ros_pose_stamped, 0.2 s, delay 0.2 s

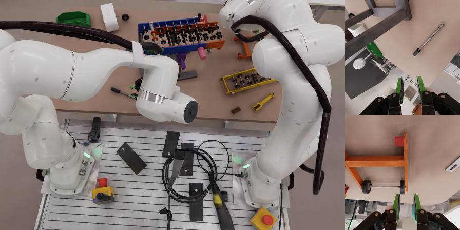R 625 -380 72, 8 -50 -86, 99 17 0, 24. L 216 144 134, 49 63 -60, -75 -5 -66, 25. Camera -258 -27 1010, 40 1 -92, 6 -100 1
right_pose: {position: {x: 0.6247, y: -0.3798, z: 0.0723}, orientation: {x: 0.623, y: 0.738, z: -0.169, w: 0.199}}
right_gripper: {position: 0.0244}
left_pose: {position: {x: 0.2158, y: 0.1441, z: 0.1341}, orientation: {x: -0.723, y: 0.526, z: -0.014, w: 0.447}}
left_gripper: {position: 0.0250}

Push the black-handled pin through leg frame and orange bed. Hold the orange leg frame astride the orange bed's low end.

right_pose: {position: {x: 0.6247, y: -0.3798, z: 0.0721}, orientation: {x: 0.622, y: 0.738, z: -0.169, w: 0.199}}
right_gripper: {position: 0.0240}
left_pose: {position: {x: 0.2057, y: 0.1820, z: 0.1169}, orientation: {x: -0.877, y: 0.292, z: -0.098, w: 0.369}}
left_gripper: {position: 0.0254}
